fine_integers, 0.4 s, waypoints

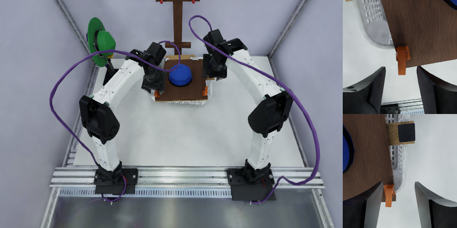R 422 -147 198, 50 -5 -87, -7 -100 1, 50. L 368 122 172, 35 -6 -94, -20 -98 -2, 49. Camera -117 18 842, 47 4 -88, 0 -100 -4
42235,-14739,19800,30044,-986,8011,5004,36796,12186,17193,30552,-3139,5613,4946

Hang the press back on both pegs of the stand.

44017,-16475,17938,30590,445,7172,5016,42548,15354,19228,30316,-6,7669,4992
